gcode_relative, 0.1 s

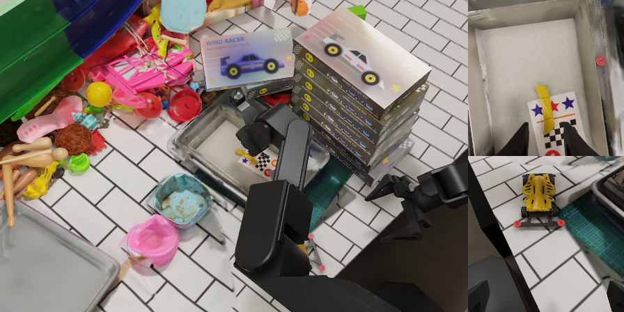R 263 -77 107, 41 71 -57, 87 -50 0, 92. L 591 -16 92, 43 1 -90, 0 -100 -1, 27. Camera 122 459 1151, 38 -34 -86, -67 -74 0

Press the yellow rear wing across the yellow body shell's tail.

T1 G91 G1 X0.0 Y0.0 Z0.0 A0.0 B0.0 C0.0 S93.1
T2 G91 G1 X1.7 Y-0.6 Z-3.4 A0.0 B-0.5 C1.2 S27.4
